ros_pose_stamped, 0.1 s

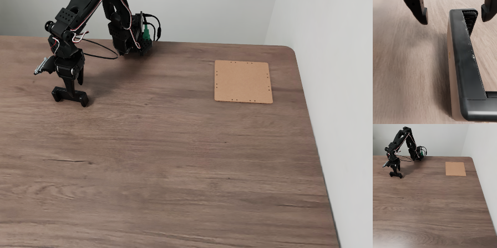R 165 -117 47, 2 -3 -100, 96 -26 3, 35. Camera 694 138 629, -58 1 -81, 1 100 1
pose: {position: {x: 0.1646, y: -0.1167, z: 0.0468}, orientation: {x: 0.794, y: 0.607, z: -0.001, w: 0.017}}
gripper: {position: 0.0353}

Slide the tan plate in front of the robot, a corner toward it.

pose: {position: {x: 0.1865, y: -0.0783, z: 0.0708}, orientation: {x: 0.714, y: 0.698, z: 0.009, w: 0.045}}
gripper: {position: 0.0355}
